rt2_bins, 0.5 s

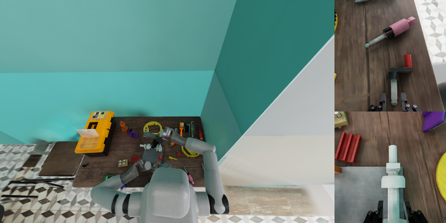R 453 145 112, 6 49 -87, 99 -14 -1, 34. L 233 -9 48, -4 -71 -70, -100 7 -1, 24. Camera -48 -1 1192, 64 1 -77, 0 -100 -1

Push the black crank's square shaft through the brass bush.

0 128 128 128 128 128 128 131 125 116 110 109 128 124 172
